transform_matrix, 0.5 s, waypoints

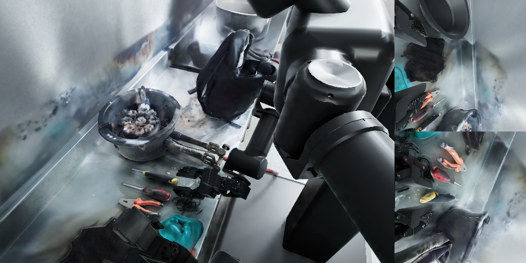R 322 68 39, 94 -1 -35, 11 -93 35, 39. L 324 394 229, 81 -11 -58, -13 -99 1, 82. Camera 59 544 844, 25 -66 -71, -93 -36 1
right matrix: 0.326 0.113 0.938 0.322 0.363 -0.932 -0.014 0.068 0.873 0.346 -0.345 0.039; gripper: 0.039
left matrix: 0.574 -0.134 0.808 0.324 -0.073 -0.991 -0.113 0.394 0.816 0.006 -0.579 0.229; gripper: 0.082

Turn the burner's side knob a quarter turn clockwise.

right matrix: 0.152 0.269 0.951 0.260 0.504 -0.849 0.160 0.020 0.850 0.455 -0.265 0.102; gripper: 0.042
left matrix: 0.574 -0.134 0.808 0.324 -0.072 -0.991 -0.112 0.393 0.816 0.006 -0.579 0.229
